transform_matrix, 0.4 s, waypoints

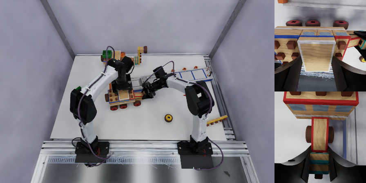R 325 1 73, -17 84 -51, 98 21 2, 31. L 302 122 156, 18 4 -98, 20 -98 0, 63. Camera -173 15 960, 51 2 -86, 1 -100 -2
right matrix: -0.121 0.977 -0.172 0.325 0.495 0.210 0.843 0.001 0.860 0.017 -0.510 0.073; gripper: 0.031
left matrix: 0.964 0.200 0.177 0.302 0.196 -0.980 0.040 0.122 0.182 -0.004 -0.983 0.156; gripper: 0.063

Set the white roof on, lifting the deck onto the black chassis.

right matrix: -0.122 0.978 -0.172 0.325 0.495 0.210 0.843 0.001 0.860 0.018 -0.510 0.073; gripper: 0.000
left matrix: 0.966 0.205 0.157 0.303 0.200 -0.979 0.047 0.122 0.163 -0.014 -0.987 0.150; gripper: 0.022
